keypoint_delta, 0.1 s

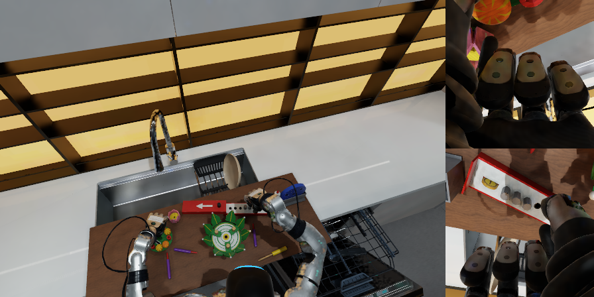R 111 866 391, -10 96 -27, 47 -19 -86, 18, tips 14 -90 143, 11 -120 141, 12 -90 92, 28 -90 92, 44 -95 87. L -264 965 351, -7 100 -2, 18 3 98, 38, tips -9 88 137, -10 139 136, 0 97 84, 14 99 85, 28 102 82. Camera 1038, -1 78 63, 100 1 0

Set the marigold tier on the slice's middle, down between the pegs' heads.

R524499530517504518505502504t500500500i500500500m500500500 L498491500499499513498502504t500501500i500499500
